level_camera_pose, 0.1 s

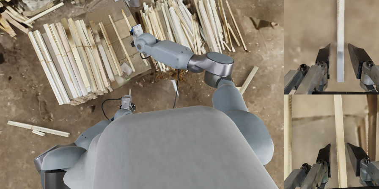R -38 1104 506, -19 88 43, 92 0 40, 26. L -83 1193 128, 1 94 35, 100 0 -2, 27. Camera 1206, 0 99 15, 100 0 0
R490776376481588543592500540026 L479798282501594535600500498027

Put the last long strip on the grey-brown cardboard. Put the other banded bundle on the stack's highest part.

R491769376481588543592500540026 L479791282501594534600500497026
